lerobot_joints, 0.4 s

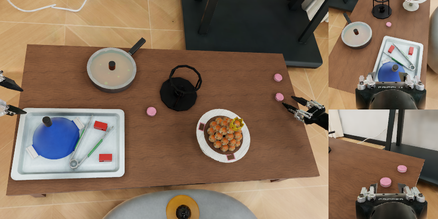R joints -13 31 -87 50 94 35 -30, 544 -462 250, 77 43 -47, 49 -87 1, 51. L joints -46 -17 104 -78 -43 1 64, 464 400 440, 11 -48 -87, -97 -23 0, 60. Camera 158 198 1068, 39 -20 -90, -10 -98 18
{"right_j1.pos": -13.3, "right_j2.pos": 30.9, "right_j3.pos": -86.5, "right_j4.pos": 50.4, "right_j5.pos": 94.2, "right_j6.pos": 35.2, "right_j7.pos": -30.4, "right_grip.pos": 50, "left_j1.pos": -46.4, "left_j2.pos": -17.2, "left_j3.pos": 104.3, "left_j4.pos": -77.8, "left_j5.pos": -43.1, "left_j6.pos": 0.8, "left_j7.pos": 63.7, "left_grip.pos": 59}

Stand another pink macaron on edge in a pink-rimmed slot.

{"right_j1.pos": -15.4, "right_j2.pos": 33.9, "right_j3.pos": -83.1, "right_j4.pos": 47.3, "right_j5.pos": 93.2, "right_j6.pos": 34.0, "right_j7.pos": -30.3, "right_grip.pos": 51, "left_j1.pos": -46.4, "left_j2.pos": -17.2, "left_j3.pos": 104.3, "left_j4.pos": -77.8, "left_j5.pos": -43.1, "left_j6.pos": 0.8, "left_j7.pos": 63.7, "left_grip.pos": 59}
